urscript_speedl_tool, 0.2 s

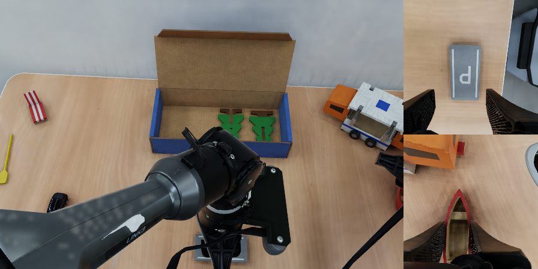R 388 629 315, 16 93 32, 89 0 -46, 28. L 28 576 201, 0 100 0, 0 0 -100, 55. Camera 655, 0 83 56, 100 0 0

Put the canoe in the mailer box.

speedl(in_tool([0.094, -0.048, -0.246, -0.04, 0.63, -0.11]), a=5) # right
rq_move(255) # right
speedl(in_tool([-0.258, -0.087, 0.006, 0.02, 0.03, -1.27]), a=5) # left
rq_move(124) # left
